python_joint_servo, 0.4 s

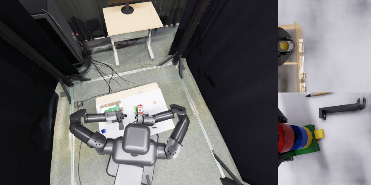R joints -77 -31 114 -134 46 18 80, 287 -20 106, 34 4 -94, -8 100 1, 52. L joints -65 65 -108 -137 -39 7 -73, 259 187 50, 7 3 -100, -30 95 1, 20. Camera 66 -6 1294, 38 2 -92, 8 -100 2
right.servo_j([-1.350, -0.543, 1.988, -2.346, 0.796, 0.313, 1.401])
right.gripper.move(0.052)
left.servo_j([-1.132, 1.142, -1.879, -2.384, -0.685, 0.127, -1.280])
left.gripper.move(0.020)

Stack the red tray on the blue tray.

right.servo_j([-1.328, -0.533, 2.009, -2.318, 0.819, 0.315, 1.381])
right.gripper.move(0.011)
left.gripper.move(0.012)
